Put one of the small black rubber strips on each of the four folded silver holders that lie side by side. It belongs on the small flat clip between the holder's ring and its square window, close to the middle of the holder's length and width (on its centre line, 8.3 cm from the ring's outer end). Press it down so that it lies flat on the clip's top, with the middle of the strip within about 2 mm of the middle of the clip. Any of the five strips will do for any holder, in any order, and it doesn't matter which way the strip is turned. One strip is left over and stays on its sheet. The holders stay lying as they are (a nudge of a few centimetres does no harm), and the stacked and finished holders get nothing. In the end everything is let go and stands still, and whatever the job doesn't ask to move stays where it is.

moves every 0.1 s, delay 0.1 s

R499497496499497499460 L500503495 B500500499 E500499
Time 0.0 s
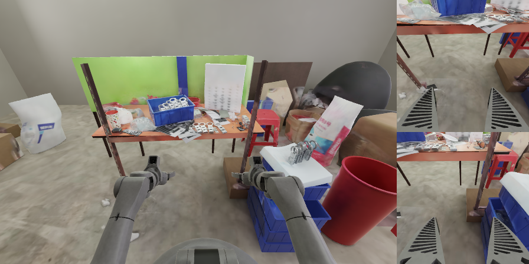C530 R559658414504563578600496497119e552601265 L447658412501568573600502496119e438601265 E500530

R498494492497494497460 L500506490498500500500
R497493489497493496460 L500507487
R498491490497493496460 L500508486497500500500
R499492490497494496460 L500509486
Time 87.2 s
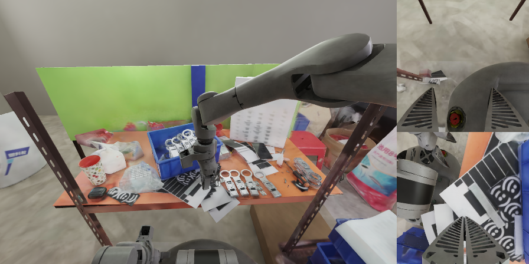C530 R505641370499600507472493596000e567522328 L449706338501593536600500496119e440602228 E500530

R496508498
R498506498501500498499
R499506498
R500507500
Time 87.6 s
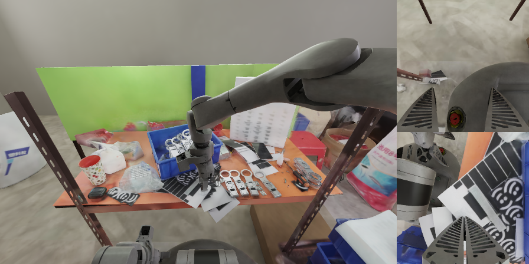C530 R504643370502600509472492596000e564523328 L449706338501593536600500496119e440602228 E500530

R502508500
R503507500
R503505501
R503504501
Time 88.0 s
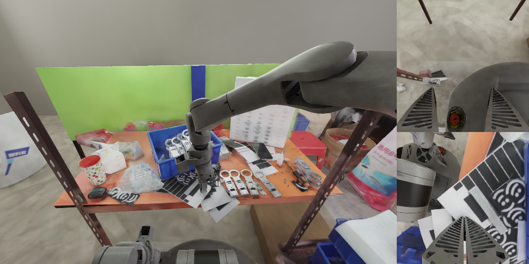C530 R503645369502600509472492596000e563525328 L449706338501593536600500496119e440602228 E500530

R503503501
R503503501
R503503501
R503502501
R502501501
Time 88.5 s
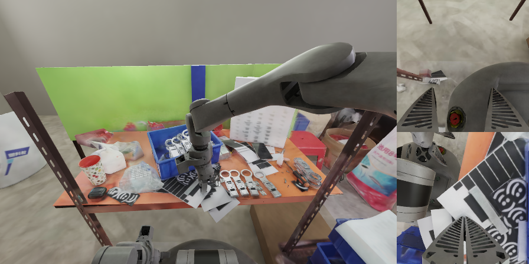C530 R503645369502600509472492596000e563525328 L449706338501593536600500496119e440602228 E500530

R502501501
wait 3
R500499500
R500498500
R500498500500500500514
R500498500499500500512
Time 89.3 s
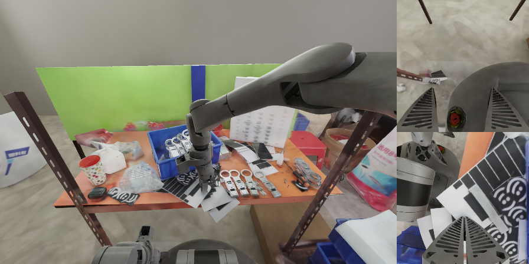C530 R504645370502600509472492596002e563525328 L449706338501593536600500496119e440602228 E500530

R500494500499500500509
R499489500
R502488501498500504500
R507488502496500507500
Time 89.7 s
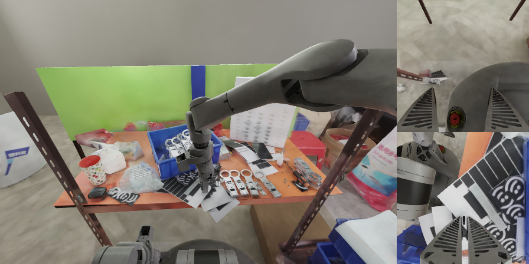C530 R505643370502600508472493596011e564523328 L449706338501593536600500496119e440602228 E500530

R504491501497500505500
R501495500
R498498498
R498499499
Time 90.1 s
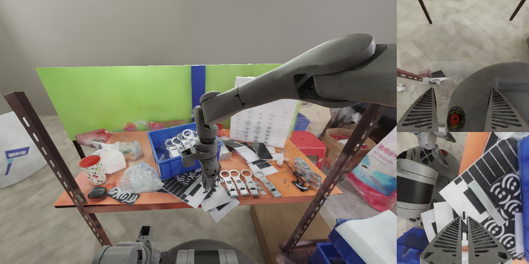C530 R507641371498600506473494596011e569522328 L449706338501593536600500496119e440602228 E500530

R498499499
R498499499
R498499499
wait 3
R496502498501500499500
R493505498503499497500
R494505499502499497500
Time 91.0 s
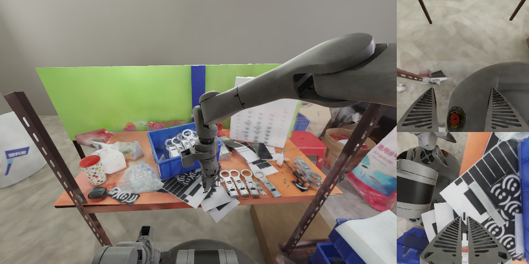C530 R506641370499600507473493596011e568522328 L449706338501593536600500496119e440602228 E500530

R495506498501499498500
R497506499501500498500
R499505500
R500505501
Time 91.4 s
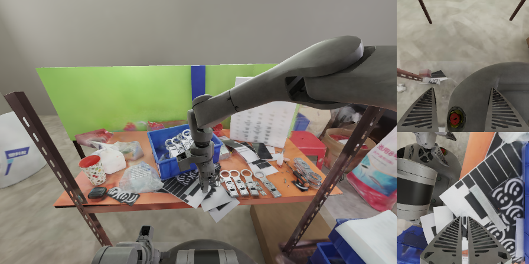C530 R504642369501600508471493596011e565523328 L449706338501593536600500496119e440602228 E500530

R501506502
R501507502
R501506502
R501505502
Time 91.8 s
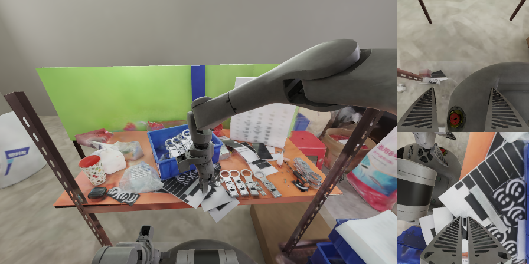C530 R504644369501600508472493596011e564524328 L449706338501593536600500496119e440602228 E500530

R502505502
R502504502
R502503502
R502503502
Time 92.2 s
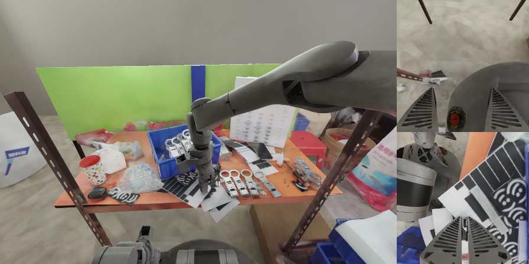C530 R504645369501600508472493596011e564524328 L449706338501593536600500496119e440602228 E500530

R502503502
R502502501
R501501501
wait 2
R502502501
R502503501
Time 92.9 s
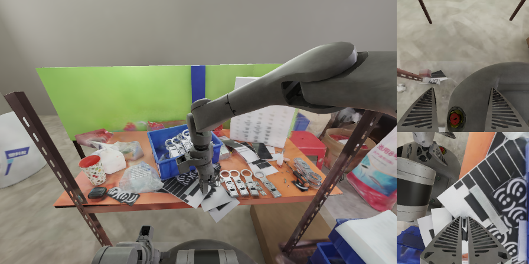C530 R504645370502600508471492596011e564525328 L449706338501593536600500496119e440602228 E500530

R501502501
R500502501
R500502501
R500502500
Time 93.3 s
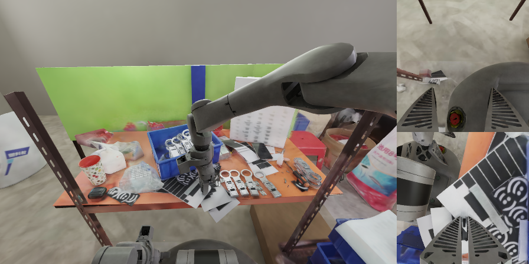C530 R504646370502600508472492596012e564525328 L449706338501593536600500496119e440602228 E500530

R500502500500500500488
R500502500500500500488
R500500501
hold
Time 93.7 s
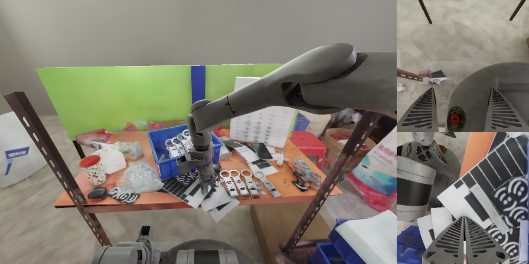C530 R504646369502600508471493596000e564525328 L449706338501593536600500496119e440602228 E500530

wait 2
R500494500
R500488500
R504482502499500503500
R508480503496500507500
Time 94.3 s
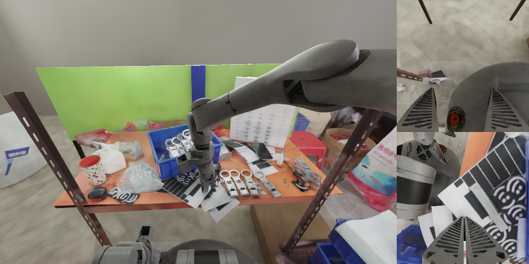C530 R506644370502600509471492595000e565523328 L449706338501593536600500496119e440602228 E500530

R504486502497500506500
R500493502
R497497499
R497498500
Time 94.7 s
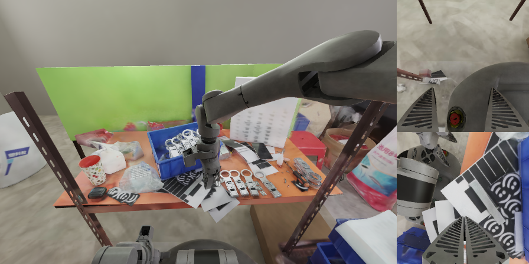C530 R508640370497600506472494596000e571521328 L449706338501593536600500496119e440602228 E500530

R497498500
R497498500
R497498500
R497499500
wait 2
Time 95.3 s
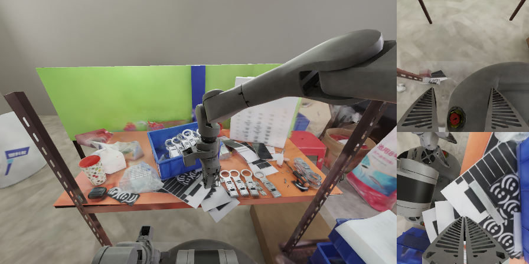C530 R507639370496600506472493596000e571521328 L449706338501593536600500496119e440602228 E500530

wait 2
R497504499501500498500
R495508499501500497500
R495510497501500496500
R497509497501501497500
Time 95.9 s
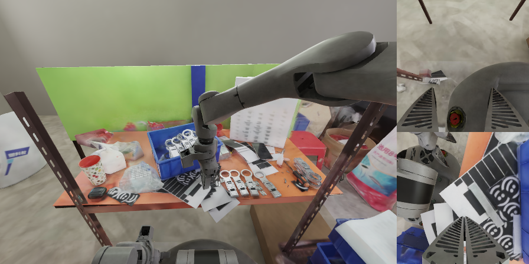C530 R505640370498600507471493596000e568521328 L449706338501593536600500496119e440602228 E500530

R498508498501501497500
R499506499
R500506499
R501506499
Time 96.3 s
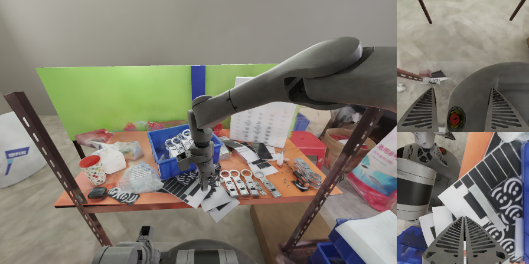C530 R504643370501600508472492596000e565523328 L449706338501593536600500496119e440602228 E500530

R502507499
R502506500
R503505500
R503503500
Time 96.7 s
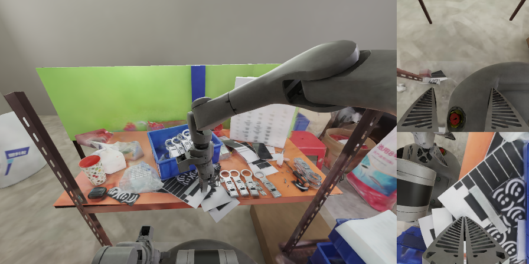C530 R504644369501600508472493596000e564524328 L449706338501593536600500496119e440602228 E500530

R503502501
R503502501
R503502500
R504502500
R503502500
R502502500
hold
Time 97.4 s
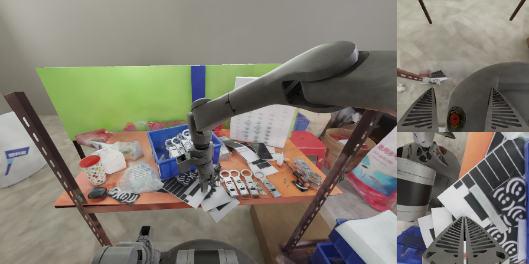C530 R504645370501600508472493596000e564524328 L449706338501593536600500496119e440602228 E500530

hold
R501498501
R500496501
R500496500501500500514
R500497500501500500512
R499493501500500500511
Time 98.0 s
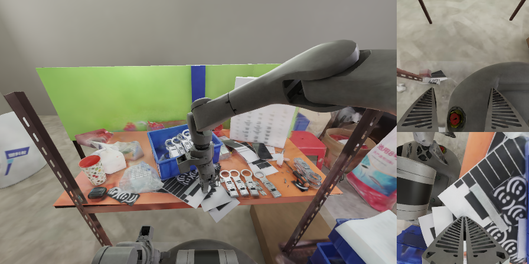C530 R505644369502600509472492596006e564524328 L449706338501593536600500496119e440602228 E500530

R498488501
R499490501499500502500
R500493500498500503500
R501495500498500504500
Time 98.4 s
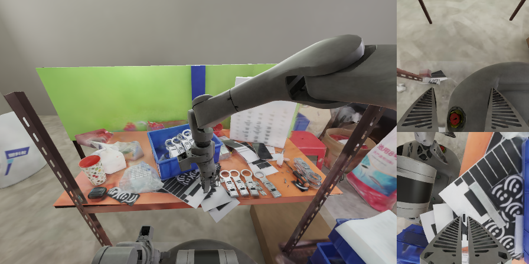C530 R506642370502600508472492596011e566522328 L449706338501593536600500496119e440602228 E500530

R501495501498500504500
R501496502498500504500
R501496502499500503500
R501497501
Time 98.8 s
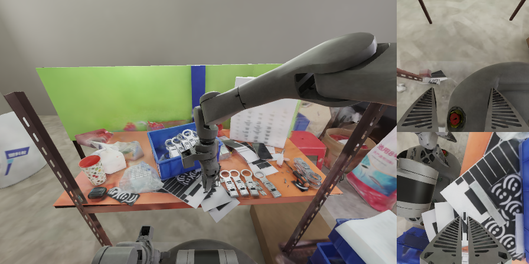C530 R507640370497600506472494596011e570521328 L449706338501593536600500496119e440602228 E500530

R499498501
R498498501
R498499501
R498499501
R498499501
R498499501
hold
